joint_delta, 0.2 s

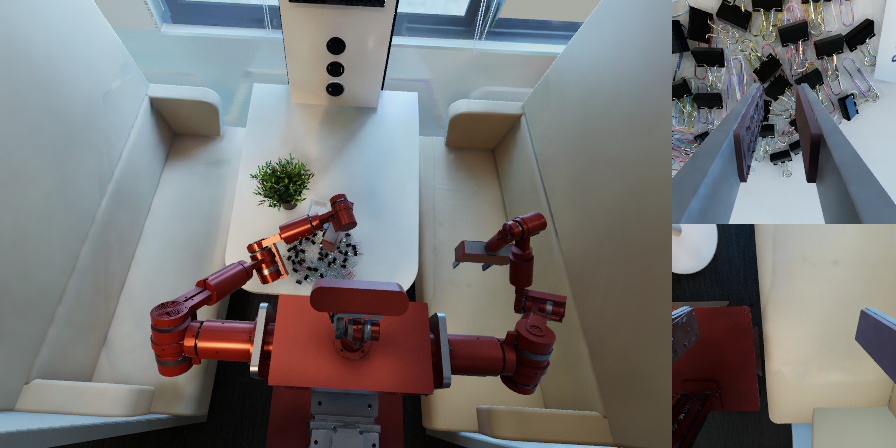R joints 141 -57 -100 -101 50 140 25, 331 -419 90, 4 0 -100, -2 -100 0, 94. L joints -136 -114 152 -66 -30 105 -139, 413 36 50, 3 -1 -100, 94 -34 4, 19. Camera -105 40 1201, 46 0 -89, 5 -100 2

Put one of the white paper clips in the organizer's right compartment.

L532501521472497517422498
